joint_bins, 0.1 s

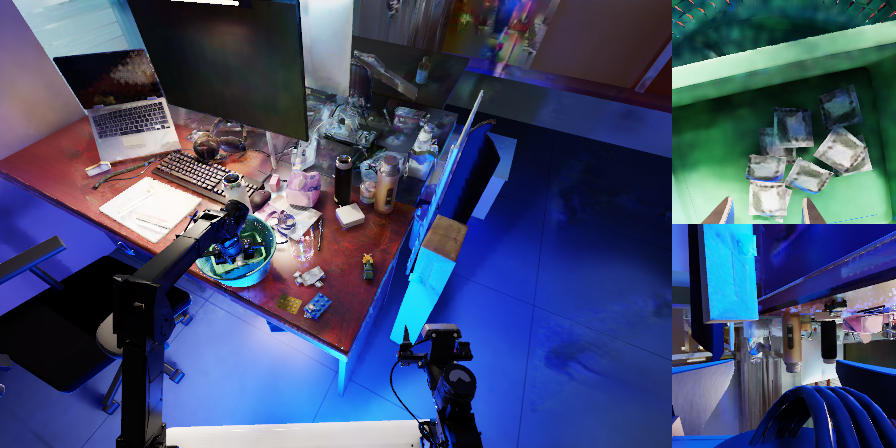R joints -3 3 0 -11 -3 1, 238 -301 88, 96 1 -27, 0 100 4, 88. L joints -14 128 112 -60 -9 -26, 481 199 53, 25 8 -96, 22 -98 -3, 31. Camera -58 -69 839, 65 -3 -76, -3 -100 1

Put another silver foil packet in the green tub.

128 128 128 128 128 128 255 128 128 128 128 127 128 90
